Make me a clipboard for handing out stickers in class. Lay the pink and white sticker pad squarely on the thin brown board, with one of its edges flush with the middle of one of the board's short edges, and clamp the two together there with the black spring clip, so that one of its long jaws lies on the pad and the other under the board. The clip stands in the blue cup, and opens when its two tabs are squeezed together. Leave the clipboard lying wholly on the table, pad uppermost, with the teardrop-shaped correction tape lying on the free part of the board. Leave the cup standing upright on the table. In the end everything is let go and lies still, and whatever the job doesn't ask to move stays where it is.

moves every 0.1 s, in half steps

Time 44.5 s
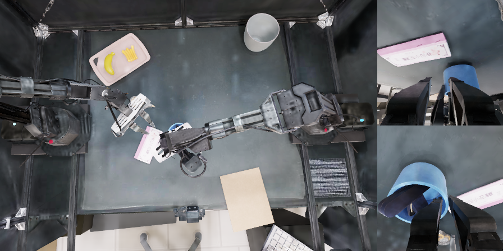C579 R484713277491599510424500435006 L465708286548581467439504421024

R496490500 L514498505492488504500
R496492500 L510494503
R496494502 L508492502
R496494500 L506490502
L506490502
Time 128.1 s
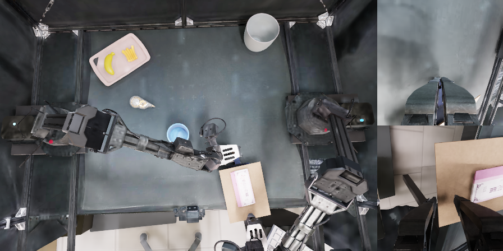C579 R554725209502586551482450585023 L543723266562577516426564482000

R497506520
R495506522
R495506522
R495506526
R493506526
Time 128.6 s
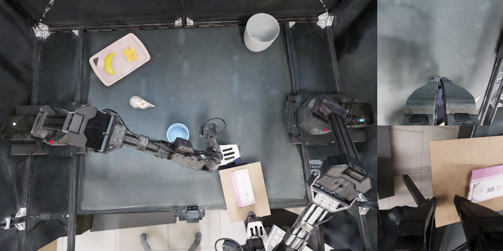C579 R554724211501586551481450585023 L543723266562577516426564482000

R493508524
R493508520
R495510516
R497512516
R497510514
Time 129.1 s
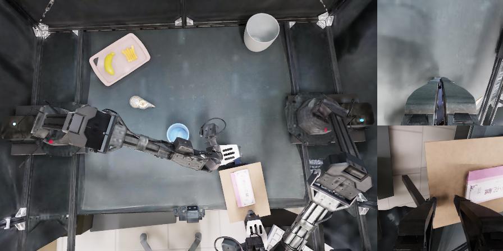C579 R554724212501586551482450585023 L543723266562577516426564482000

R497508514
R497506510
R498506506
R500504502
hold
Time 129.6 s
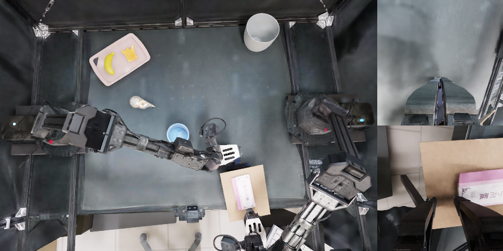C579 R554725213502586552482450584023 L543723266562577516426564482000

hold
R500504504
R500502508
R497504512
R495500512
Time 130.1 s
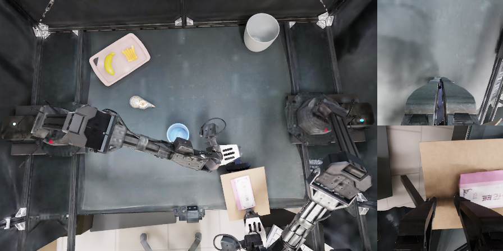C579 R554725214502586551482450584023 L543723266562577516426564482000

R497500510
R495500510
R497500510
R498500508
R495502510
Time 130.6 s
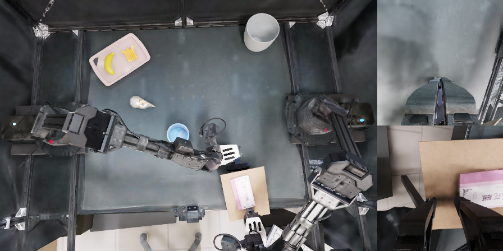C579 R554725214501586551481450585023 L543723266562577516426564482000

R498502508
R498502508
R496500506
R496502506
R498500506
R498500508
R498500508
R498500508
R495500512
R495500516
R493502516
R493502518
R493504520
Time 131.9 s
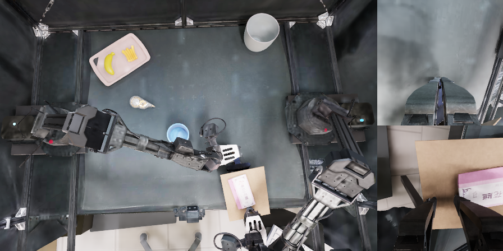C579 R554724215501586550481451585023 L543723266562577516426564482000

R491504522
R491506524
R489504525
R491508522
R491510520506504498500
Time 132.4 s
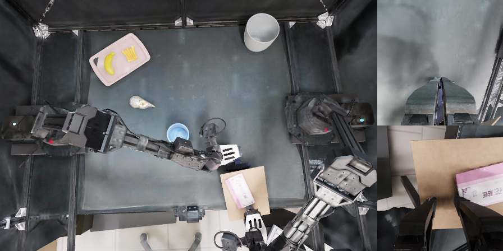C579 R554724216500587550481451585023 L543723266562577516426564482000

R491508518504504498500
R493510520506504498500
R491508518504504498500
R491508518
R491508520506502498500
R491508518504504498500
R491508520506504498500
R491508520506504498500
R491508520504504498500
R493510518506504498500
R491508518506504498500
R491510518506504498500
R491512518
R491510518
R491510518
R491510518
R493510518
R491510518
R491510518
R491510518
R491510518
R491510518
R493512518
R491510518
R492506508
R494500494
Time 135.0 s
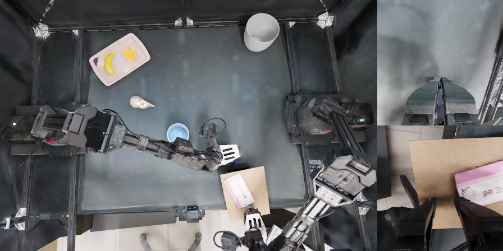C579 R553724217501586551481450585023 L543723266562577516426564482000

R488488493498502502500
R486476491490502503500
R475478489475502509517
R464484490465502512517
R473494486467500512516
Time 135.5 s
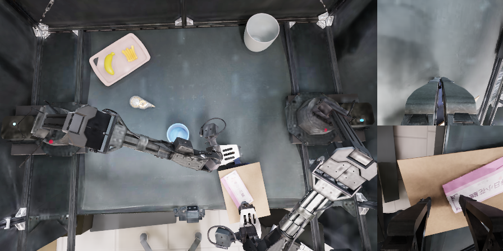C579 R547722218499591542486459590040 L543723266562577516426564482000

R481500487473498511508
R495502490484498505500
R502504494490498501500
R504502498
R502502504
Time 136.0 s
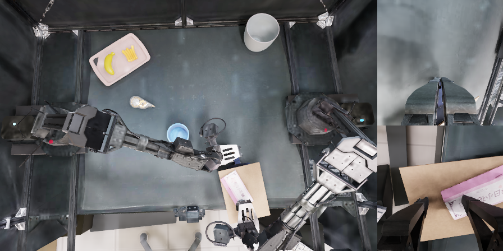C579 R545722218496594533486467593046 L543723266562577516426564482000

R501502510
R499500512
R499500514
R501502512
R501502512
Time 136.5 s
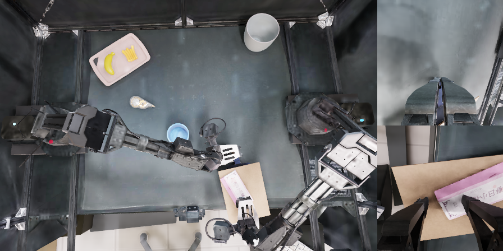C579 R545721221496595532486467593046 L543723266562577516426564482000

R501504512
R501504514
R503504514
R501506516
R501506514
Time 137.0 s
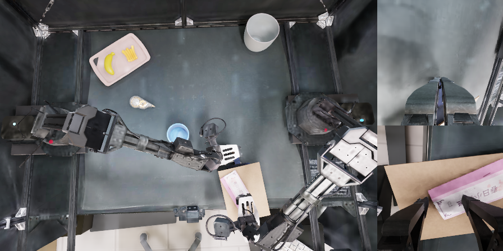C579 R545721223495595531486468594046 L543723266562577516426564482000

R501506512
R500506508
R500508506
R504508504
R502508504
R502508504
R502506504
R502508506
R502508504
R502508502
R502508502
R502508504
R502508504
R502508504
R502508504
R502508504
R502508504
R502508504
R502510504 L500494500
R502508504 L500490498
R502508504 L500488498
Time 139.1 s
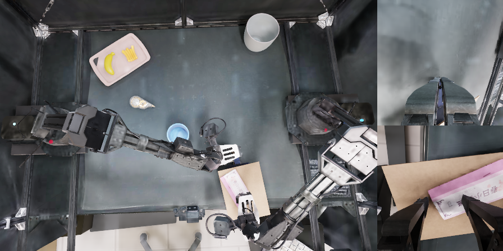C579 R545721224495595531486468594046 L543723266562577516425564482000

R502510506 L500482500
R502508504 L502476496
R502510506 L502474496
R502508504 L504472496
R502508504 L504470496
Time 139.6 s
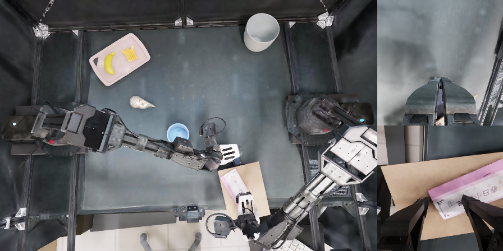C579 R545721224495595532486468594046 L542722266561577516425563482000

R502508502 L504468496
R502506500 L504468496
R500506500 L498452494
R502502498 L492434494
L488416495504510500514
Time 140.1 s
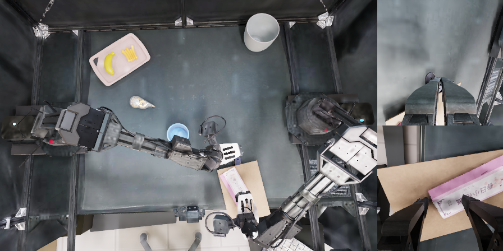C579 R545721225496595532486468594046 L541715266561578516424563483002

R502502496 L484402495508520502508
L490424495504516500500
R502490496 L488444499506520504500
R500482494 L484458499511530511505
R501462484 L482460501513538513511
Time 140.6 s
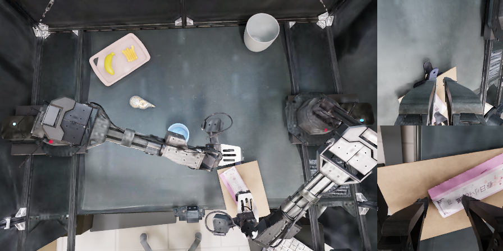C579 R545721226497594533486467593046 L538705264559580510419559501008

R502446468 L484464505509536513509
R515454439502496500492 L488468505507536510510
R531466418506494498493 L490470501506536508507
R534480428504494498500 L498468500502524502500
R538490424506494498491 L500472498502522502506
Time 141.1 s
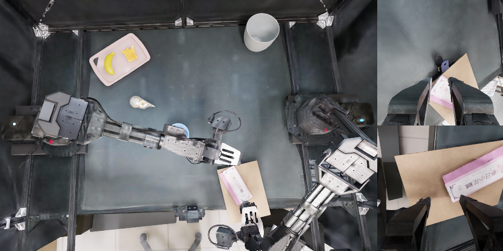C579 R549716218500592540485461591038 L532704263550587500418547532024

R537494418508494496491 L500474496502528502506
R534494430506494496494 L502472498502524500500
R542492424506494496490 L502476496500524500506
R545494416508494496491 L500478494500530500506
R538492428506496496495 L504476496500524498500
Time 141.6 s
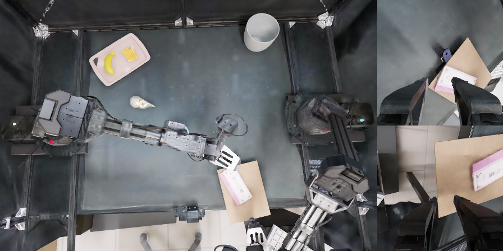C579 R555719205504587549480453586022 L530704261545589491426543552034

R529488450 L504482494500526500506
R516482469 L503486490500534500506
R507480478496498504500 L503494486498540500508
R505480480494498504500 L501504486496540500506
R507482482494498504500 L503514486496540500508
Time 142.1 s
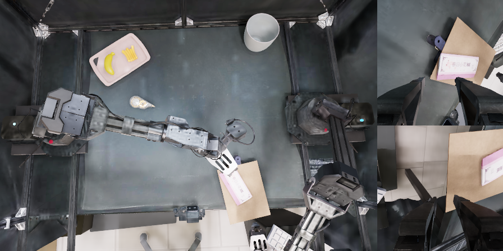C579 R557720203505586551479451585022 L529703257538590478445541572045

R507482482494498506500 L503516484494542500506
R505480484494498504500 L505518480492542498508
R505482486496498504500 L505528482492540498506
R503484488 L507516490494524498500
R500488494 L508516494494514500506
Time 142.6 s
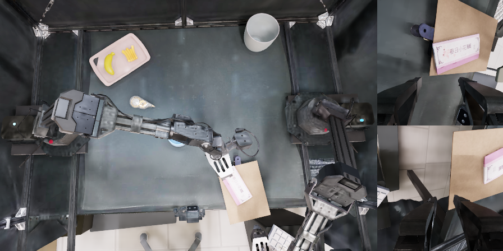C579 R557719201503587549479452585022 L527709253530589465469544584056

R498490498 L510516497494510498505
R498496500 L510518497496510498500
L510514501496508498500
L510510501496508498500
L510510503496508498500
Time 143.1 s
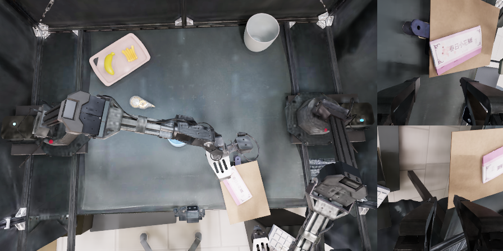C579 R557718200503587549479452586022 L527713252526588461477545586059

L510510501496508498500
L510510501496506498500
L510504503
L512498505
L512494507
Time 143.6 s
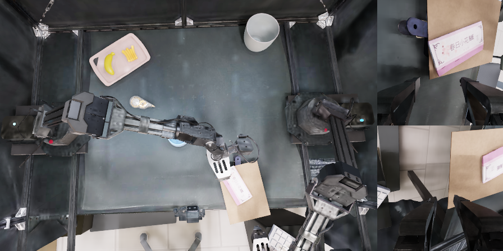C579 R557718200503587549479453586022 L527715251524588459480546587059

L512496507
L512496507
L510494505
L508494504
L506498504
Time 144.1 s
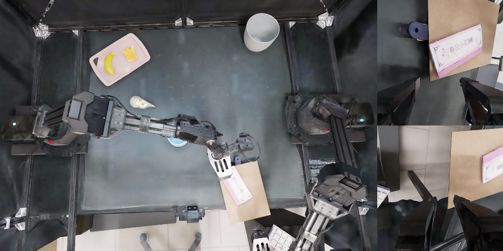C579 R557718200503587549479453586022 L528715252525587458480547586059

L504498502
hold
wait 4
L500512496
L502522492
L499528490
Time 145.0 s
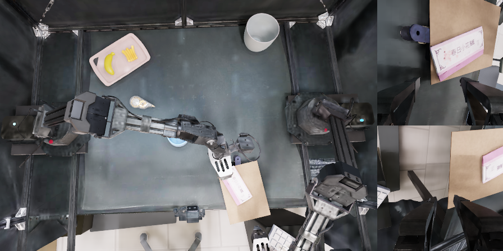C579 R557718200503587549479452586022 L529717252526587458480547586059

L498524492
L496522492
L496522494
L495520490
L494520494
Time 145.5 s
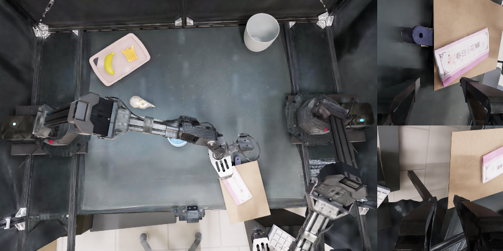C579 R557718200503587549479453586022 L530720252527587458480547586059

L492522492
L490518491
L488512491
L488510491
L488510491
L488510491
L489510489
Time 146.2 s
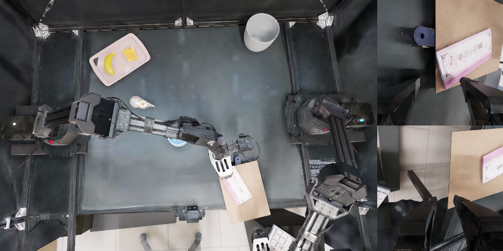C579 R557718200503587549479453586022 L530721252527587458480548586059

L490510491
L492506494
L492504492
L494504496
L494502494
L494504494
L496500494
L496502496
L496502494
L494504494
L494502494
L496502494
L496502496
L496504496
L496504494
L498502496
L498502496
L496502496
L496502494
L498502496
L498504496
L496502496
L496504496
L498504498
L498502496
hold
L496504498
hold
L498502496
hold
L496504496
L496504496
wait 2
L498506496
L498512496
L498512498
L496510496
L498510498
L496510496
L498510498
L496510498
L498510498
L496512498
L498510498
L498510500
L496510498
L498510498
L498510498
L498510498
L496510496
L496512498
L498510498
L498510498
L496512498
L496514498
L496512498
L498510498
L496510498
L496510498
L496506494
L497502488502502504500
L499500480
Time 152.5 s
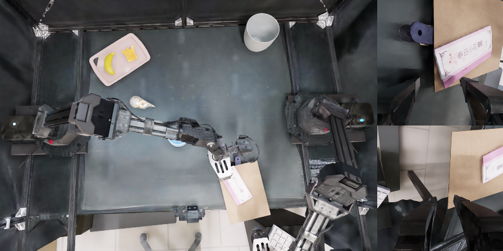C579 R557718200503587549479453586022 L530722251526587458480547586059

L501500476
L507500478
L511502485
L513502491
L514500493
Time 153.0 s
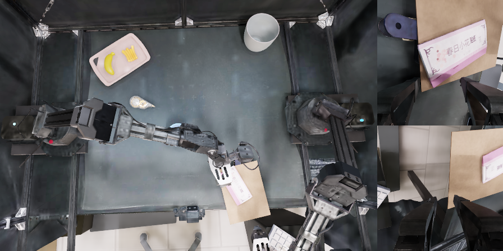C579 R557718200503587549479453586022 L529722246524588458481546586059

L516500495
L514502495
L516502495
L516500495
L514502493
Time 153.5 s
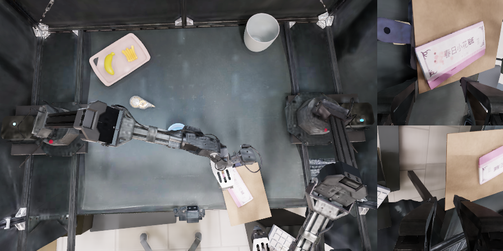C579 R557718200503587549479453586022 L531722243524588458481546586059

L514502493
L516498493
L515502491
L512500497
L510500499
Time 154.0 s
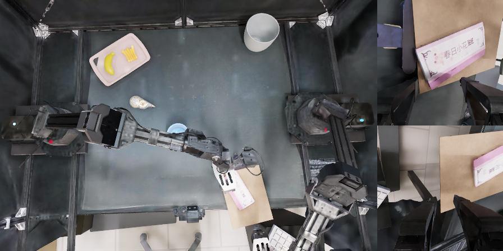C579 R557718200503587549479453586022 L532722241524588458481546586059

L510500503
L508502502
L508500504
L508502504
L506502502
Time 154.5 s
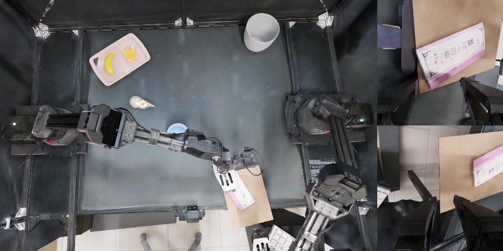C579 R557718200503587549479453586022 L532722241524588458480547586059

L508500506
L506500504
L504502502
L504500504
L506502504
L506500504
L504502504
L504500506
L504500506
L504502506
L504500506
L504500504
L504502506
